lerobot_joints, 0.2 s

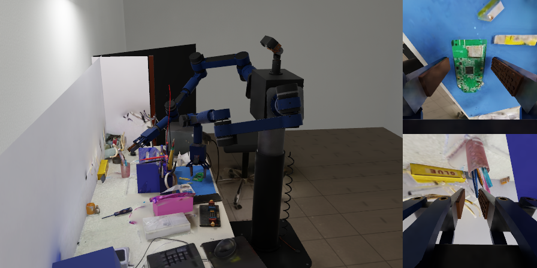R joints -19 58 -71 -7 15 -67, 705 -135 139, 74 51 -44, -49 86 15, 23. L joints 7 101 -47 90 -70 42, 343 -11 18, 0 1 -100, 92 -39 -1, 67. Camera 508 1776 918, -10 -93 -34, -99 10 0
{"right_j1.pos": -19.0, "right_j2.pos": 57.9, "right_j3.pos": -71.4, "right_j4.pos": -6.8, "right_j5.pos": 15.2, "right_j6.pos": -66.5, "right_grip.pos": 30, "left_j1.pos": 6.8, "left_j2.pos": 100.6, "left_j3.pos": -46.7, "left_j4.pos": 90.1, "left_j5.pos": -70.4, "left_j6.pos": 42.4, "left_grip.pos": 89}

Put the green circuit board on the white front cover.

{"right_j1.pos": -18.5, "right_j2.pos": 46.6, "right_j3.pos": -85.9, "right_j4.pos": -3.0, "right_j5.pos": 19.0, "right_j6.pos": -70.1, "right_grip.pos": 47, "left_j1.pos": 7.8, "left_j2.pos": 101.0, "left_j3.pos": -46.1, "left_j4.pos": 90.8, "left_j5.pos": -69.7, "left_j6.pos": 42.8, "left_grip.pos": 90}
